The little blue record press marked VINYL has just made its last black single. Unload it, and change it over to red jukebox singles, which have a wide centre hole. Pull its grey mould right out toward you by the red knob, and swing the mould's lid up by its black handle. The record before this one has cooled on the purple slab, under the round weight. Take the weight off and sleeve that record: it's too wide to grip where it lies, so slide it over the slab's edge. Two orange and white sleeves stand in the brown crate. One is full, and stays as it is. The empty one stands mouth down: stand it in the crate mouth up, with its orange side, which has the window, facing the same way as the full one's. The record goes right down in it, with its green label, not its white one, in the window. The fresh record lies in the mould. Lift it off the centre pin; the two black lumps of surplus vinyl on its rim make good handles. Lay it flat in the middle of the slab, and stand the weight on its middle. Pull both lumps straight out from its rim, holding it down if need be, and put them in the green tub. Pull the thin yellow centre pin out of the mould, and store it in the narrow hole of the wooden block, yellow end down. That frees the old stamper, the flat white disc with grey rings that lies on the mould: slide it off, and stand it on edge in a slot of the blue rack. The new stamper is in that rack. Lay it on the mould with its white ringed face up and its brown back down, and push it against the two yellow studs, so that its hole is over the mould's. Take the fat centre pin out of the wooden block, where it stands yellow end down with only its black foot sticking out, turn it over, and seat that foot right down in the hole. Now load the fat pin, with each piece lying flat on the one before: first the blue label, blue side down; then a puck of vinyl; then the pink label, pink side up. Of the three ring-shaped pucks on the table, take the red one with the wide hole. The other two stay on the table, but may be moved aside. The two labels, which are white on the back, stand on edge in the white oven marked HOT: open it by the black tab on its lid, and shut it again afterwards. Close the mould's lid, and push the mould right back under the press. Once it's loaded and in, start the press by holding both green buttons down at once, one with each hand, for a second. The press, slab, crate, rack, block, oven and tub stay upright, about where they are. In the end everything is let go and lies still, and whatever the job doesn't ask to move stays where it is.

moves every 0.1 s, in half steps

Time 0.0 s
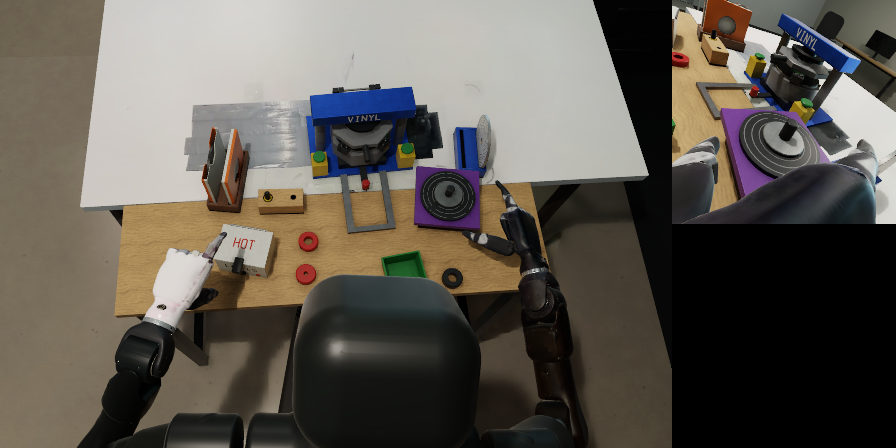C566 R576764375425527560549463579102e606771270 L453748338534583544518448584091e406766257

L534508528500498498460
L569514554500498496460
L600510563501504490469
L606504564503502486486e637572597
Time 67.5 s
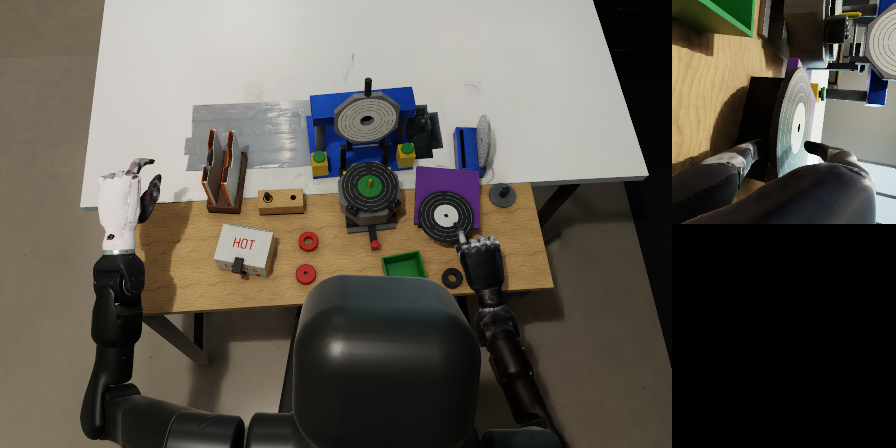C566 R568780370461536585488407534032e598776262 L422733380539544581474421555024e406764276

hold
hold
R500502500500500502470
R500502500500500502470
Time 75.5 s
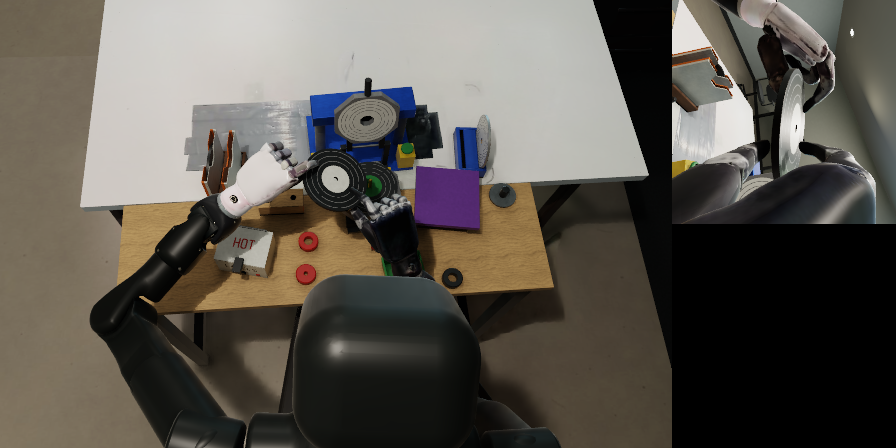C566 R509727365424500565515403518024e566779282 L496720373582528551534406498005e412744313

R523502481
R531502474
R533508474 Le488476507
R535506474 Le486470507
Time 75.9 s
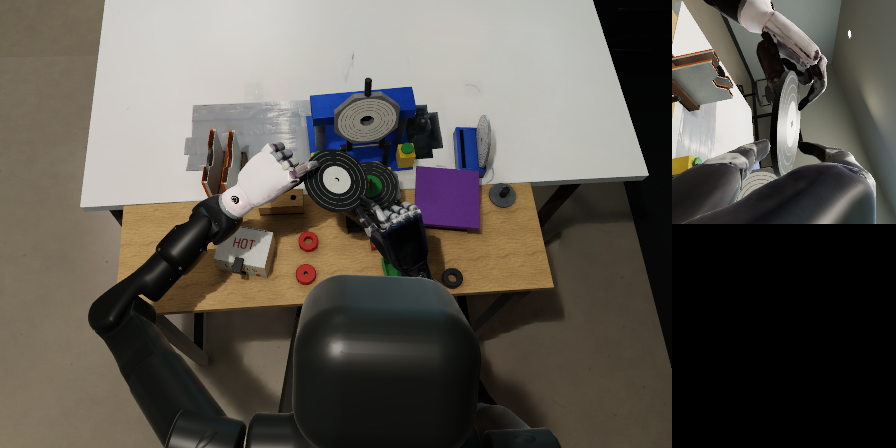C566 R514727360424499565516403517024e571780278 L497720373582528550533406498005e412743313

R535506474
R570508492492506498500 L497512516509496520500
R605512512486512499500 L498530530516494539500
R625510521486518499500 L484534541521490547500e481424525
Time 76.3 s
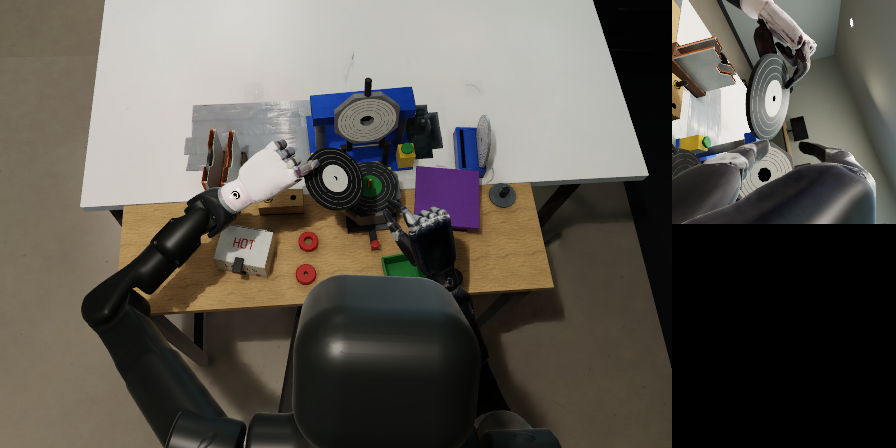C566 R529727360427502568518404522024e579780274 L496725377574538555550414493005e410737315

R623512523486518499500e559492481 L474528543523490549500e479416523
R621510522486518499500 L457522548525490551500
R621510522486516499500 L445516549525488549500
R621508522488516499500 L430512548523486547500
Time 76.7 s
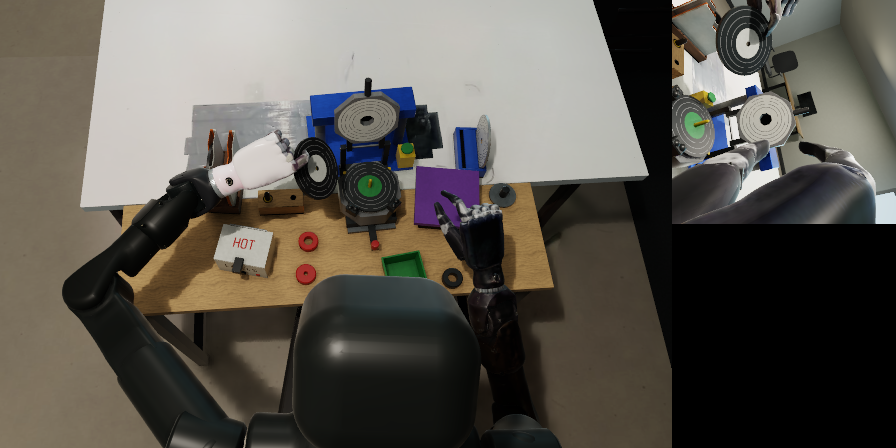C566 R552728364435507575523407529024e590778272 L488731386554551568577438485005e407724318

R625510523486518497500 L422510546521486547500e476416501
R623512523484518497500 L408500547521486547500e476410495
R623510523486518497500e552478491 L396490548525486549500
R623508523486518499500e548478493 L388478544522484543500
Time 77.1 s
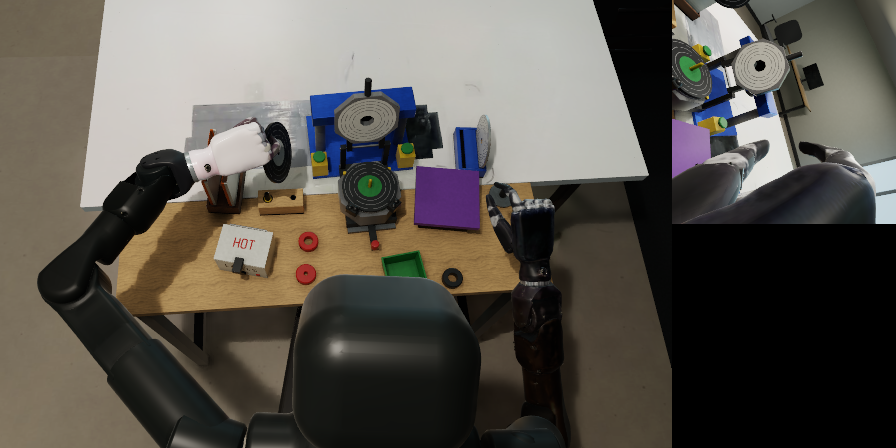C566 R576730369444515582527410535024e601773270 L470733396528554579594470488005e403711318

R621508522484516501500 L390478534518484541500
R621508522484516499500 L387476526516486539500e479428479
R625506523486516497500 L387472524516486535500e481430477
R623504523486516499500 L427490514511490521500
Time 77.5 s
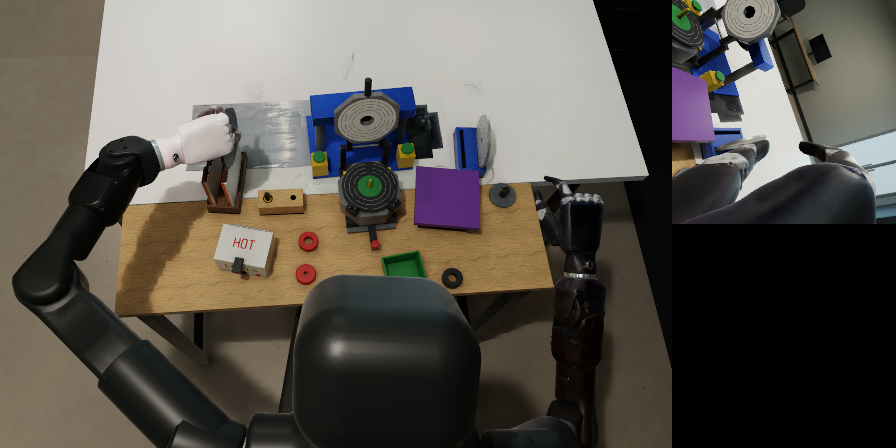C566 R600732374453523585533415541024e610768270 L450731402506550586600496496005e400701315

R623502523486516499500 L472512504506498506500
R575496514492510498500 L496532496
R528494504 L500536494
R500494500 L498524494e500492500
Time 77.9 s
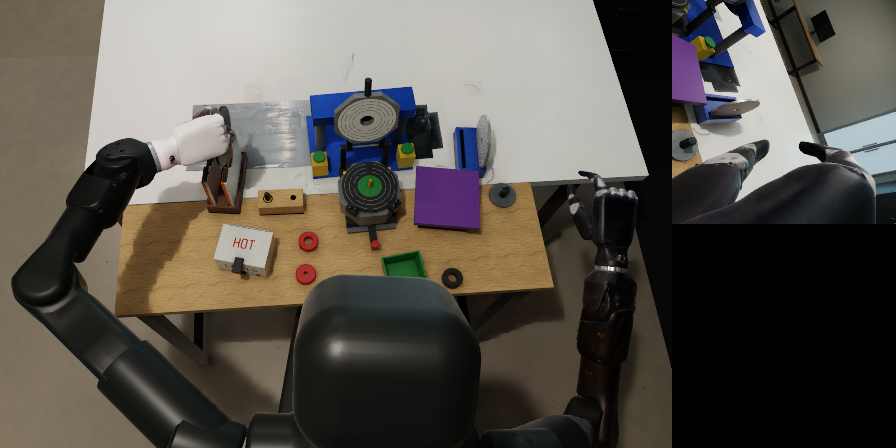C566 R613732376458527587535417543024e616764270 L448734402505549587600497496005e399701314

L496512494e500486500
L496504496
L498494498
L496496496
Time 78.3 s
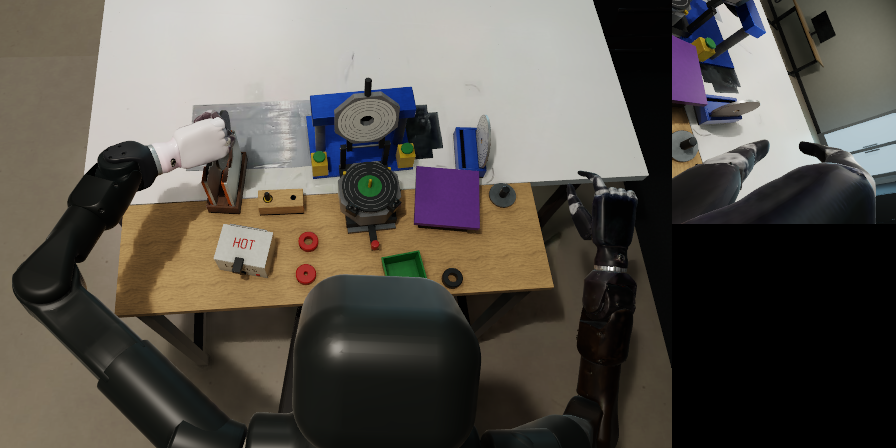C566 R613732376458527587535417543024e616764270 L448736402505549587600498496005e400700314

L496498496
L496498498
L496498498
hold
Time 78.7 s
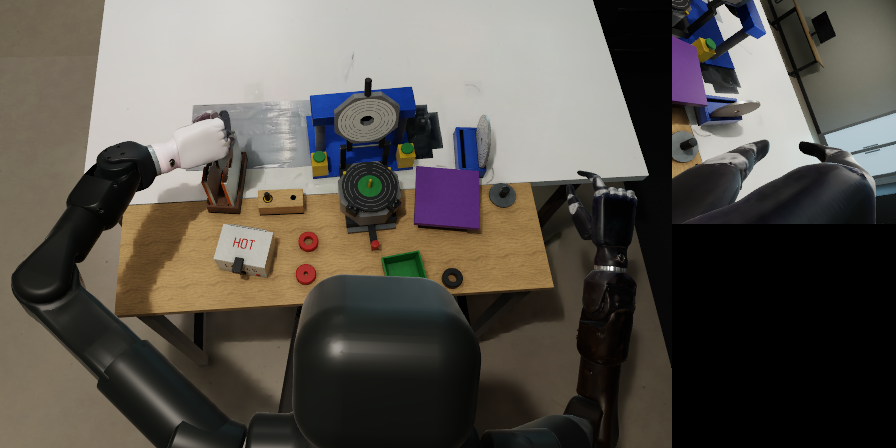C566 R613732376458527586535417543024e616763270 L448736402505549587600498495005e399700314

hold
hold
hold
L500504502500498500500
L500508502500496500500
